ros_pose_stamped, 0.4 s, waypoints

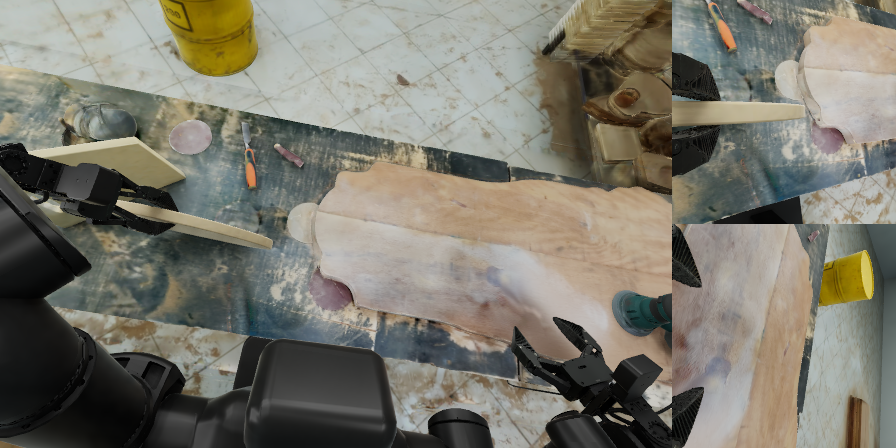R 268 -449 192, 77 30 -56, 36 -93 -1, 95. L 326 322 261, 14 -50 -85, -98 3 -19, 22. Camera 141 25 869, 36 -4 -93, 15 -98 10
right_pose: {position: {x: 0.2683, y: -0.4493, z: 0.1917}, orientation: {x: -0.870, y: -0.157, z: -0.460, w: 0.090}}
right_gripper: {position: 0.0946}
left_pose: {position: {x: 0.3256, y: 0.3216, z: 0.2607}, orientation: {x: 0.652, y: -0.708, z: 0.242, w: 0.120}}
left_gripper: {position: 0.0219}

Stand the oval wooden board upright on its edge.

left_pose: {position: {x: 0.3406, y: 0.3211, z: 0.2616}, orientation: {x: 0.661, y: -0.703, z: 0.221, w: 0.142}}
left_gripper: {position: 0.0000}
